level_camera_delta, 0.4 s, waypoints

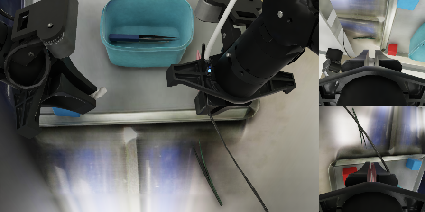R 79 609 265, -31 95 -4, -94 -32 -10, 6. L -80 570 256, 67 74 -12, -3 18 98, 11. Camera 713, 2 92 39, 100 -3 0

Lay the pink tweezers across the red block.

R528517522507504474494 L499500500500500500493
